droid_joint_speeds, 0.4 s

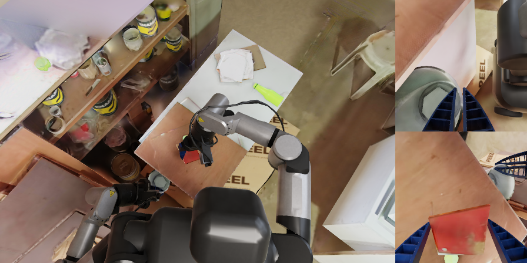R joints -94 -26 77 -70 68 -78 -50, 313 77 96, -36 22 -91, -29 90 33, 77. L joints 33 44 7 -125 -97 -67 2, 161 202 -21, 16 -66 -73, -99 -10 -13, 8. Camera 75 38 1185, 30 2 -95, 8 -100 1

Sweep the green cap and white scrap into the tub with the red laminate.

[-0.12, -0.10, 0.25, 0.01, 0.33, 0.30, -1.01, 0.41, 0.00, -0.01, -0.01, -0.01, 0.00, 0.00, 0.00, 1.00]
